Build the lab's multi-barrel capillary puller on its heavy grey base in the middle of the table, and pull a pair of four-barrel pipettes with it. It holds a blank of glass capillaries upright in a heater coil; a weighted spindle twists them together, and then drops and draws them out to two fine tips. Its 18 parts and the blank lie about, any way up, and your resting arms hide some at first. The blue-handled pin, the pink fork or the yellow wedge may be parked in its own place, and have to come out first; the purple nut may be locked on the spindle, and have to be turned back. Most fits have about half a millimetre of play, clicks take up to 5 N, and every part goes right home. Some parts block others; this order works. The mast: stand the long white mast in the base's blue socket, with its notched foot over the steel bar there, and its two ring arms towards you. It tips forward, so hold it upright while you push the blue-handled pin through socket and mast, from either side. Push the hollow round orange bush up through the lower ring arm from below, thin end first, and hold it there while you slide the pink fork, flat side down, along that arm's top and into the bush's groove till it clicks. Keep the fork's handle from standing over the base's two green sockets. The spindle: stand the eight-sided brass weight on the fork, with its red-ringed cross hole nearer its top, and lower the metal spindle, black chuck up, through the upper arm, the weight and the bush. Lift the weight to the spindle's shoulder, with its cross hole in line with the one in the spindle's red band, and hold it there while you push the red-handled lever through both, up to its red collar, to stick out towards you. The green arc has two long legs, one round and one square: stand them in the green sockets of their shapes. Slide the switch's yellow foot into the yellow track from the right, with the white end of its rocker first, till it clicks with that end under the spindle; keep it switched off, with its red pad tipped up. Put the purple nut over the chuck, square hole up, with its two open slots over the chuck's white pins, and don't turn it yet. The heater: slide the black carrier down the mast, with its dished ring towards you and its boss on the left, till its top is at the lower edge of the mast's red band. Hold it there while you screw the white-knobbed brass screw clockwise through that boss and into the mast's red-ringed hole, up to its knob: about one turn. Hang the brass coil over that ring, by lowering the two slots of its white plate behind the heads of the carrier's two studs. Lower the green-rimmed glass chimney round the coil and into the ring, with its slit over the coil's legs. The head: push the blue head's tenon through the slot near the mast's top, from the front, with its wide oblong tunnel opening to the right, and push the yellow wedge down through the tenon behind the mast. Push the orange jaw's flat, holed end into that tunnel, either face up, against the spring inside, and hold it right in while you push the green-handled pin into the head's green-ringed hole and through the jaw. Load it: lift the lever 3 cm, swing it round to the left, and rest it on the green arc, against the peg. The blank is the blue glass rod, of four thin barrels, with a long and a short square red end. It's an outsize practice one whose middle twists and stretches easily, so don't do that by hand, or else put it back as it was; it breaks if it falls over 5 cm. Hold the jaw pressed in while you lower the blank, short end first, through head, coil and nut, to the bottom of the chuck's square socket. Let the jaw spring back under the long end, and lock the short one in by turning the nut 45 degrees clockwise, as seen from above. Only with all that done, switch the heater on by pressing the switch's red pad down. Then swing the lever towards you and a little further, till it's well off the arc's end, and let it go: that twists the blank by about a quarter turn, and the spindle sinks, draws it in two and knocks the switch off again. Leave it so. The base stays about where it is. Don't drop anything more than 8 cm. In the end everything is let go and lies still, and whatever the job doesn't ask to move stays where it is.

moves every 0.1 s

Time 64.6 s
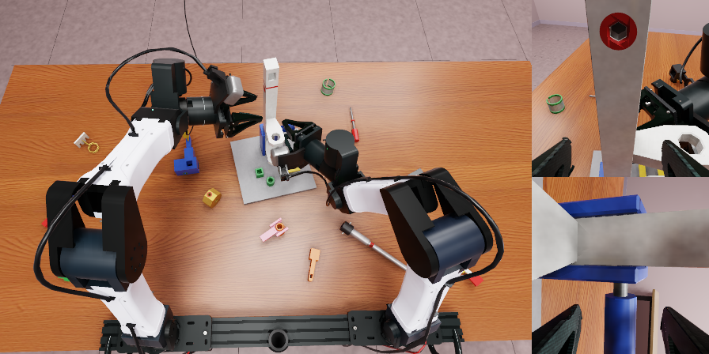C568 R513673354439525575494404527048 L497644349594525523523501403054

R513510504497505498500 L499502500
R520506495498505498500 L499502500
R528503486498505498500 L500502500
R531499482496503500500
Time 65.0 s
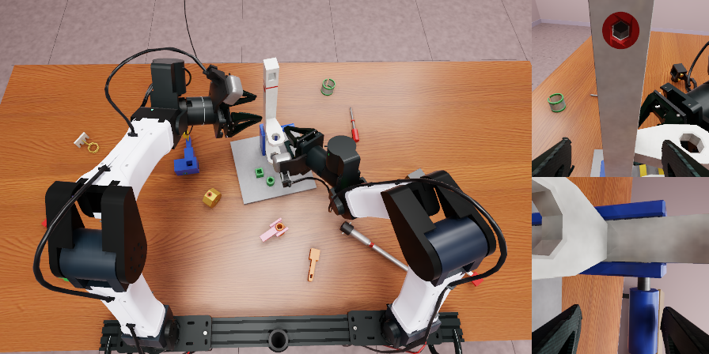C568 R515675349439528574493405530048 L497644350594525523524501403054

R530489485495501502500 L500502500
R528487491491498505460
R526490492486495508460 L500502500
R526487491482492512475
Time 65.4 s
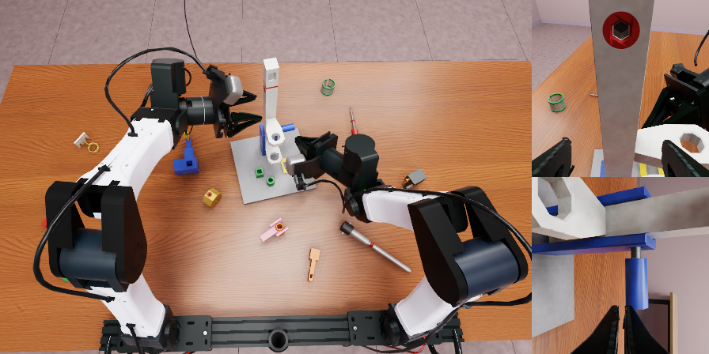C568 R522673345435533569496409541003 L497644350594525523524501403054

R527480489480490516495
R522474495477491521500
R516471502475493525500
R508479510471496527500
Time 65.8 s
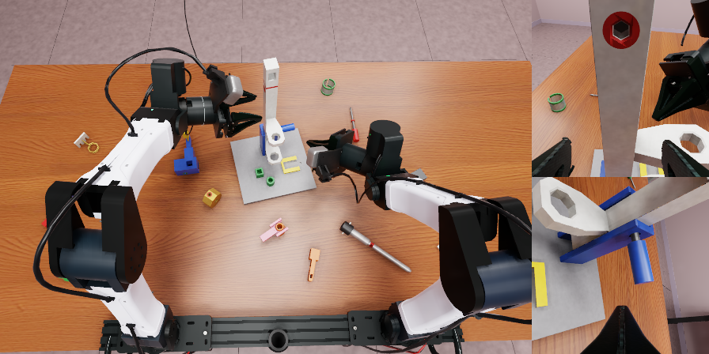C568 R527670343424537554508423564000 L497644350594525523524501403054

R504488515468499527500
R503500517465500525500
R506506517462501524500
R508505517464502522500
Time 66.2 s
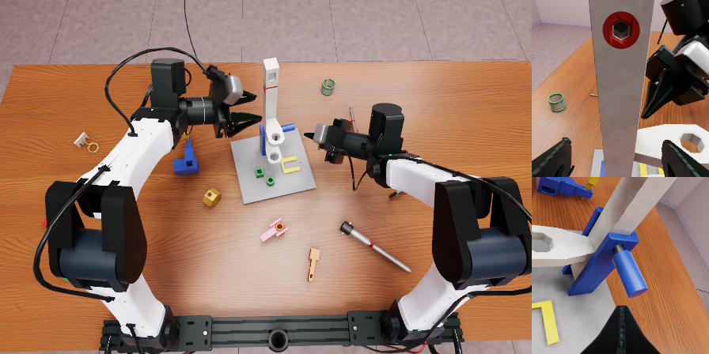C568 R525670347415533540522452585000 L497644350594525523524501403054

R510503517465503521500
R510503515467502518500
R511504515468502517500
R505503515475502513500
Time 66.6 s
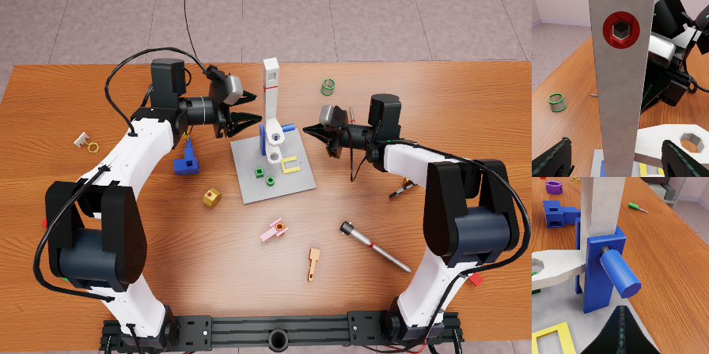C568 R524671350409529531528485595000 L497644350594525523524501403054

R500504514480502510500
R493505512486502507500
R487506512491503504500
R490505509494502502500
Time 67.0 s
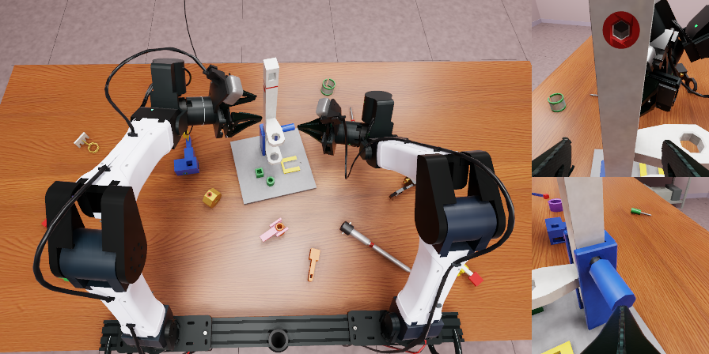C568 R520672352407526528528498596000 L497644350594525523524501403054

R498504509495503501500
R506503511497504500500
R507503510498504499500
R508504510498504499500
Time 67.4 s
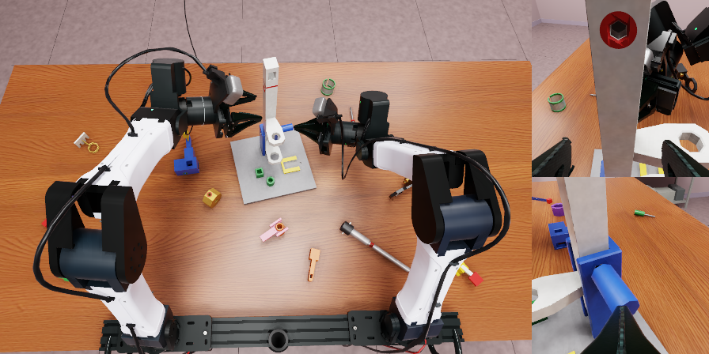C568 R519672352407525527528500596000 L497644350594525523524501403054

R507504510499504499500
R507504510499503499500
R508504509498503499500
R507504509498503499500
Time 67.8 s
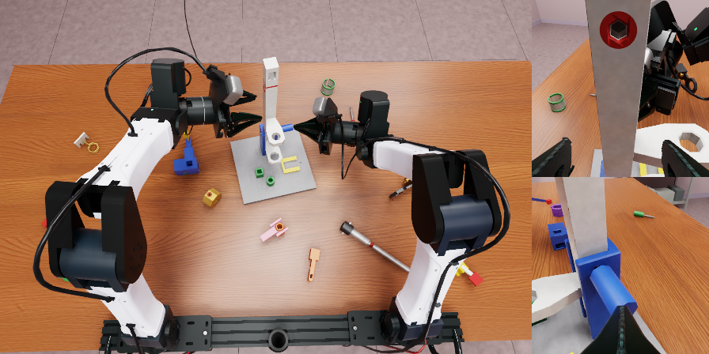C568 R518672352407525527528500596000 L497644350594525523524501403054

R508504509498503499500
R508504509498503499500
R508504509498503499500
R508504509498503499500
R508504509498503499500
R507505508499503499500
R506504505499503499500
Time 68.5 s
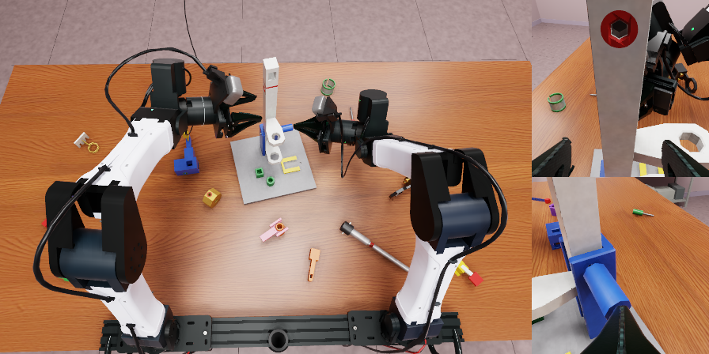C568 R518673353407525527528501596000 L497644350594525523524501403054

R505502504
R505500503
R505500503
R505500503
R505500503
R505500503
R504500503
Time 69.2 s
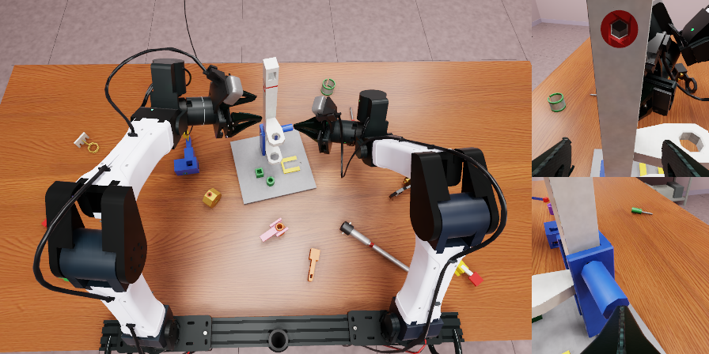C568 R519673353407526528529501596000 L497644350594525523524501403054

R504500503
R504500502
R504499502
R504499502
R504498502
R501498500
R498498499500500500500
R496498497
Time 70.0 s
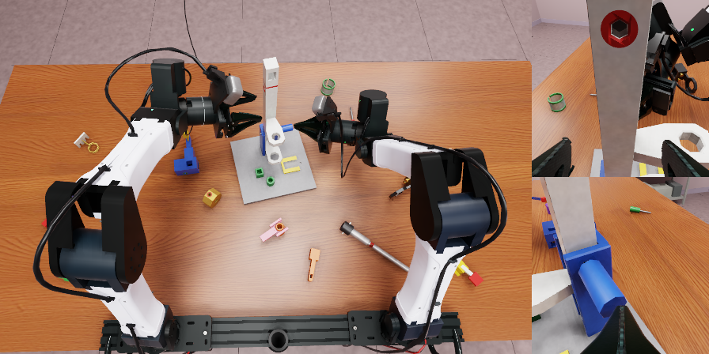C568 R519673354408526528530502595000 L497644350594525523524501403054

R493497495500498501500
R493497495
R492497494
R489497493501497501500
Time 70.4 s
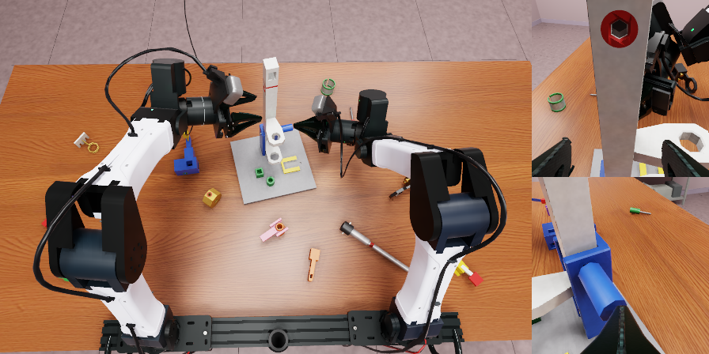C568 R518673354408526528530502595000 L497644350594525523524501403054

R488498492
R489498492
R489499491500497501500
R488499488499496501500
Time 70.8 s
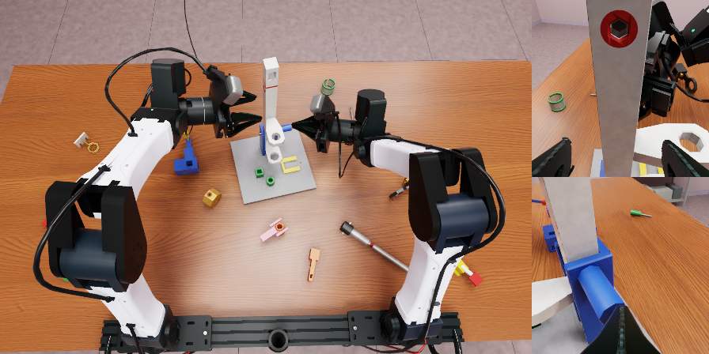C568 R517672354407525528529502596000 L497644350594525523524501403054

R486499486499495501500
R484498484499493502500
R484498484500493502500
R484498485500494502500
R486499486499495501500
R489500488499496501500
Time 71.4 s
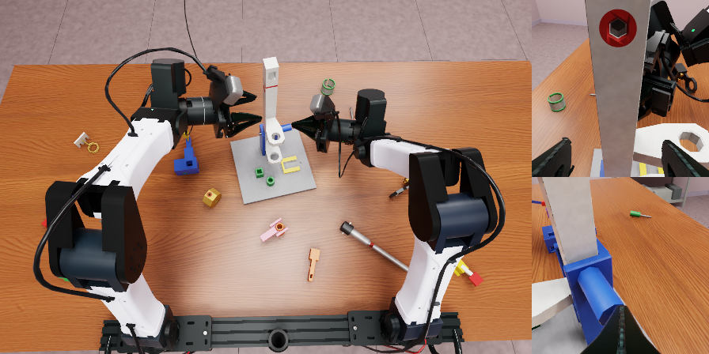C568 R517672354407525528530501595000 L497644350594525523524501403054

R491501490500497500500
R493501492500498500500
R495501494500499500500
R497502495500500499500
R499502497500501499500
R501502499500502499500
R501502498
R501502497
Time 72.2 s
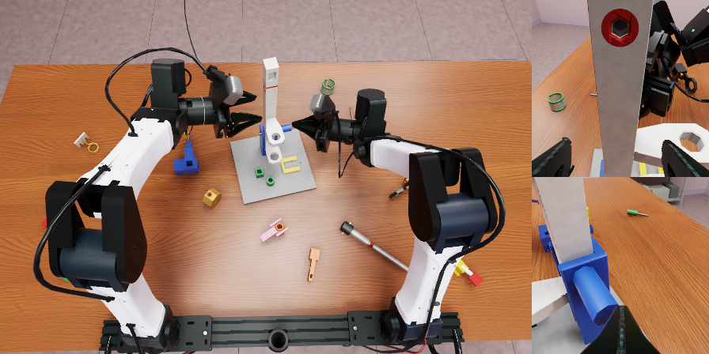C568 R517672355408526530531501595000 L497644350594525523524501403054

R500501497
R500501496
R500501496
R500501496
R500501496
R500501496
R500502496
R500501496
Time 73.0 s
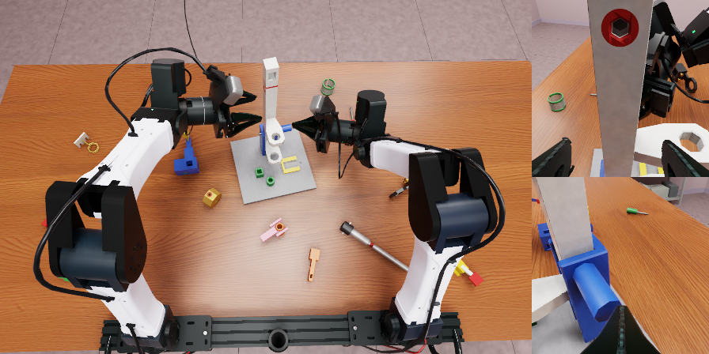C568 R518673354408526530531501595000 L497644350594525523524501403054

R500499497
R500498498
R499498498
R500498498
R500498498
R499498498
R499498498
R500498498
R499498498
R499498498
R500498498
R500498498
R499498498
R499498498
R499498498
R508498498 L496499496501496502496
R517498498 L492497493502491504500
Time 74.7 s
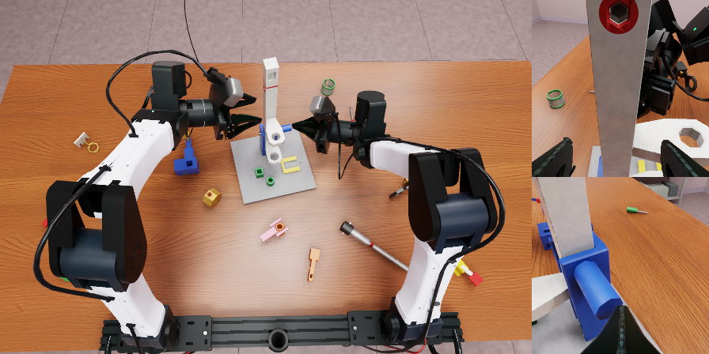C568 R518674354408527530532502595000 L496647349593527524525499403052

R528493494500501500500 L485492488504485506500
R538487490 L480477486507480507500
R543476483505505503500 L477475479508476507500
R542468478509508505500 L477482474506473507500
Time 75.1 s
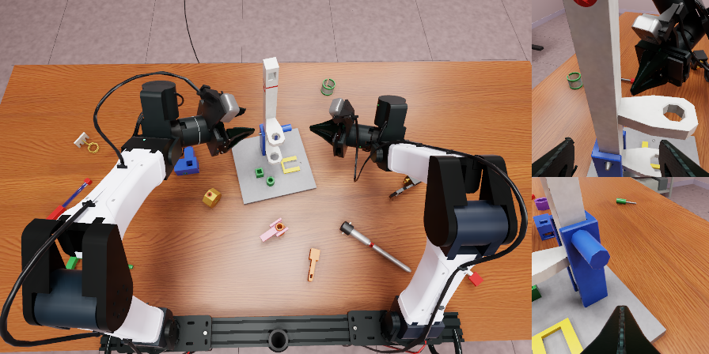C568 R531672352411527537539502592000 L491646341585532542542506410051

R544466467508513508500 L491498464501478506500
R546467461504516510500 L506509458497485504500
R544471451500518512500 L519518450495492503500
R541472447499518514500 L522522444495495503500
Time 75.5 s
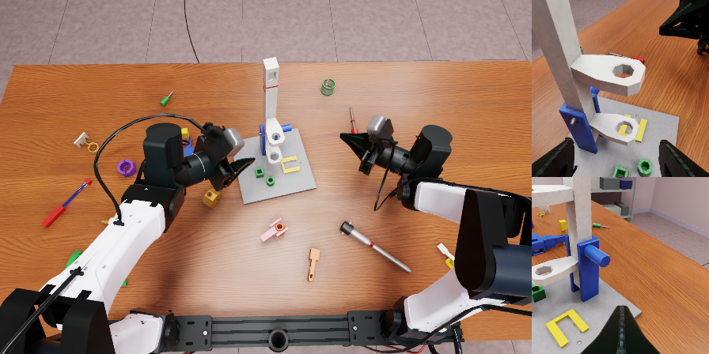C568 R546661339418513556556493583000 L492653325576540551554504416051

R533477448498516514500 L519526439496496503500
R527483452497515513500 L515529437496496503500
R518490462496512511500 L508534437496496503500
R513492471497509509500 L503538439496496503500
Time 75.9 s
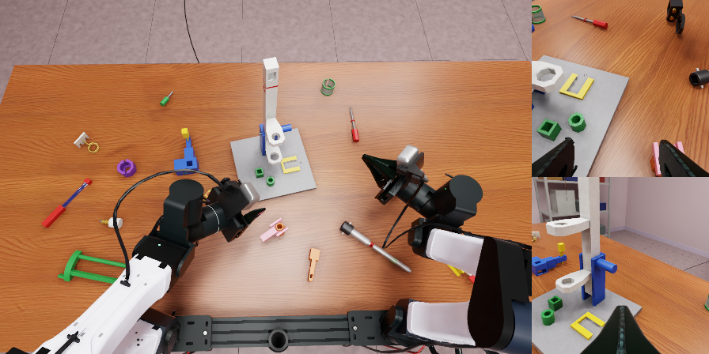C568 R553654323426502568568497574000 L496667301574547547554500416051

R509496485497506506500 L498536448498496503500
R507499495497504504500 L496534457498496502500
R505500500498503502500 L498525476500496501500
R504500500499503501500 L502518490501496500500
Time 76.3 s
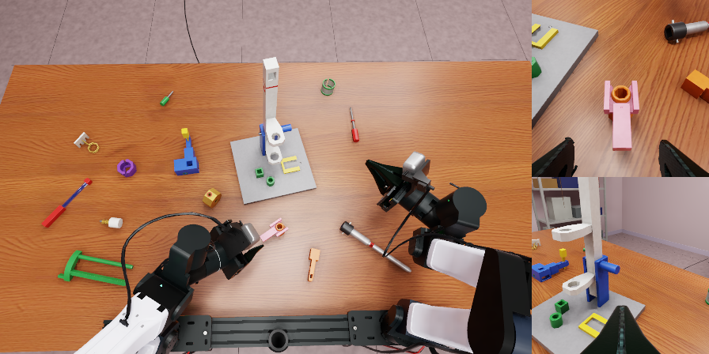C568 R554653320428501569569501572000 L496680286572551547555499416051

R504500500 L506511501501497500500
R504499501 L507511503
R504499501 L505505502
R504499501 L504500501
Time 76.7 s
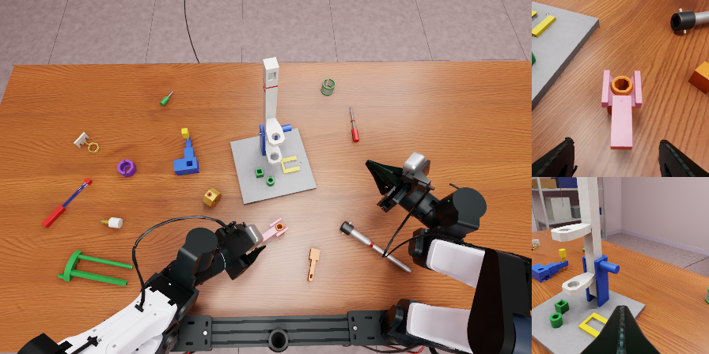C568 R554653320428501570570502572000 L496684286570553547557499418051

R504499501 L503495501502499498500
R504499501 L504494501
R504499501 L504494500
R504500501 L504494500503501498500
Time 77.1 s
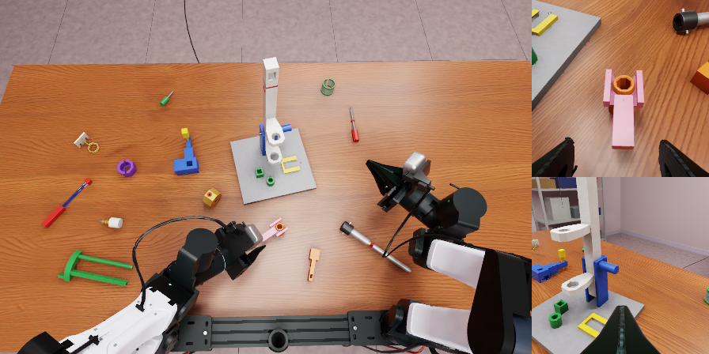C568 R555653320429501570570501571000 L496684287570553548557499418051

R503500501 L504494500503501498500
R502501500 L504494500
L504494500
L504494500
L504494500
L504494500
L504494500
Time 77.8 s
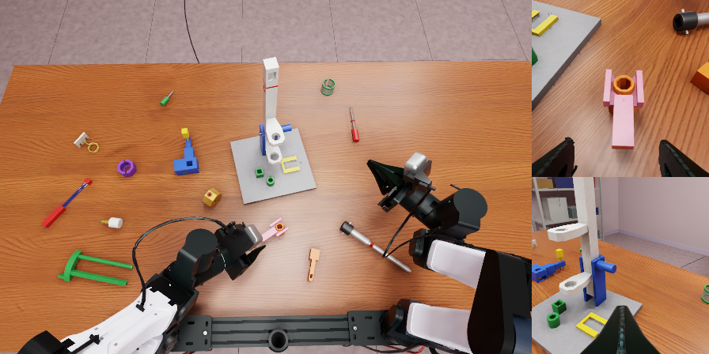C568 R555653320430501571571502570000 L496684287570552548557499418051

L504494500
L504495500
L503496500
L502496501
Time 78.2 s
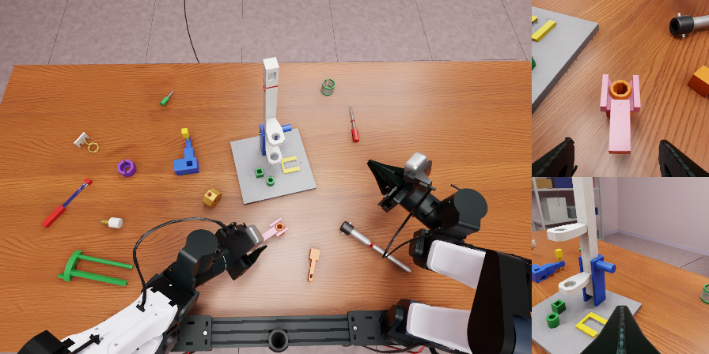C568 R555653320430501571571502570000 L497684286571551548556499417051

L501497501
L501497501
L501497501
L501497501
L501497501
L501497501
L501497501
L501497501
L502499502
L503502503
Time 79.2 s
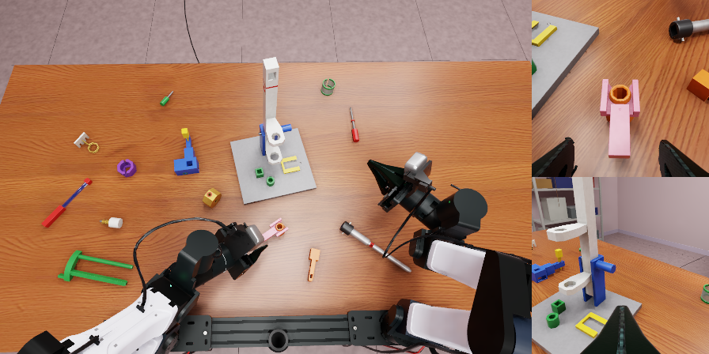C568 R555653320430501571571502570000 L498683287572550549556500417051

L504507503
L504511502499500500500
L504512502
L503514501498500500500
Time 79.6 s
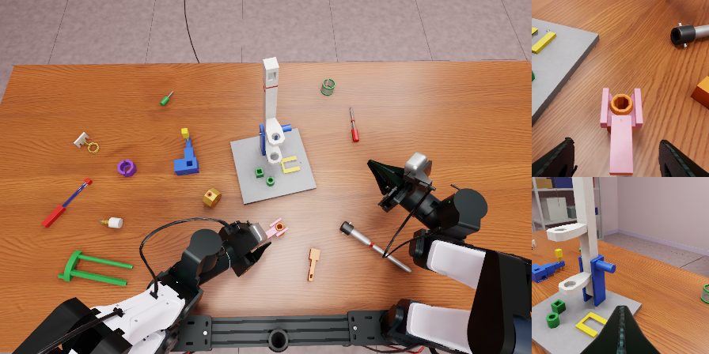C568 R555653320430501571571502570000 L500684289573547550556501417051

L503514500
L504514500498500500500
L504515501
L504517502
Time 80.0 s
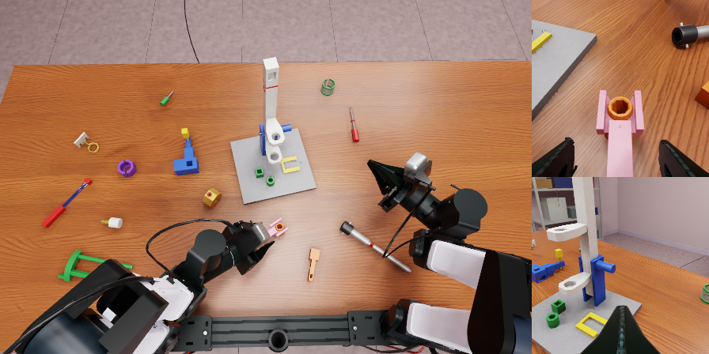C568 R555653320430501571571502570000 L502687289574546550556500417051

L504517502497500502500
L506514503
L505507505
L504503506
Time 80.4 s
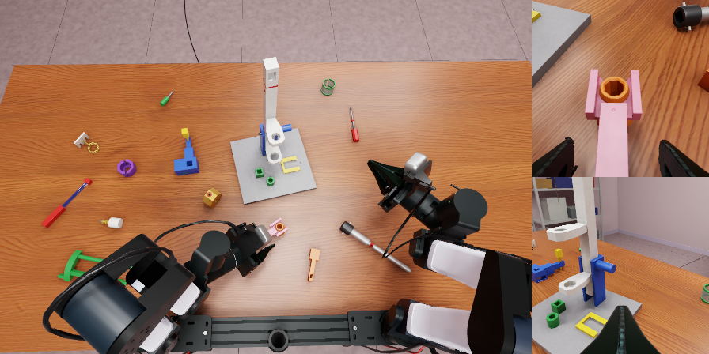C568 R555653320430501571571502570000 L502692289573549548556499417051

L504498506
L504498506
L504498506
L504498506
L504498506
L504498506
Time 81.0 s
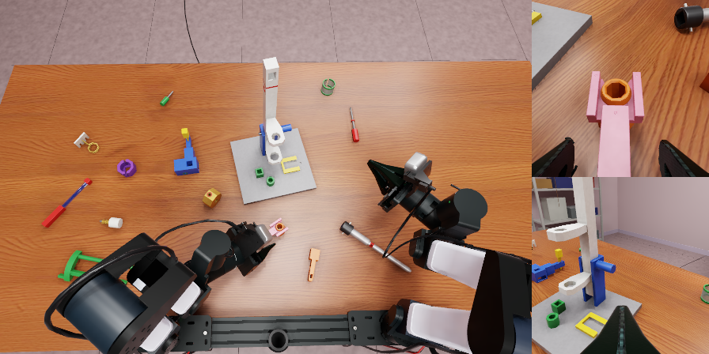C568 R555653320430501571571502570000 L503692289573549548556499417051

L503498505
L502499503
hold
hold
hold
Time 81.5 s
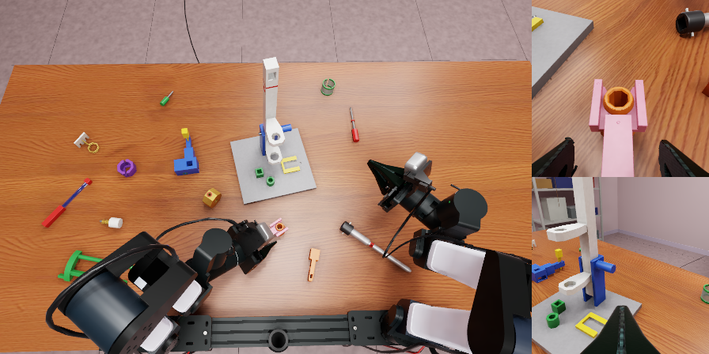C568 R555653320430501571571502570000 L503691290573548549556499417051

L500501500500499500460
L500501500500499500460
L500501500500500500471
L499501499499500500485
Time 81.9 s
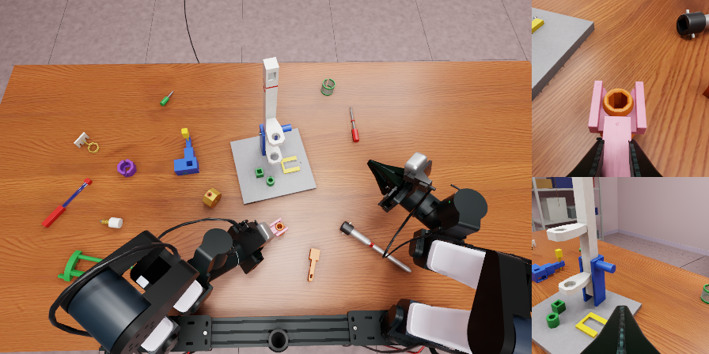C568 R555653320430501571571502570000 L503691290573548549556500417015

L499501499499500500486
L499501499499500500486
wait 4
R496502501500498499540 L500496499
R491504501499496498540 L500492499
R483507501497493495533 L500485499
